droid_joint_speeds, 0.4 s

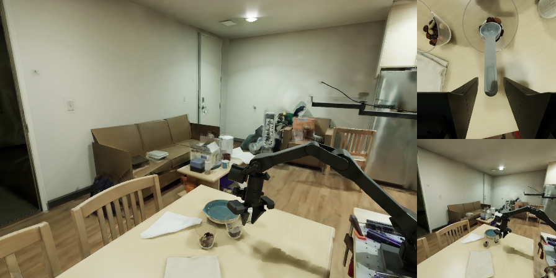R joints 5 141 114 -58 -5 37, 486 58 113, 7 10 -99, -52 -85 -12, 38. Camera 237 746 624, 52 -82 -25, -84 -54 1

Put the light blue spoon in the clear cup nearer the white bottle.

[-0.01, -0.09, 0.11, -0.22, -0.01, -0.03, 0.43]
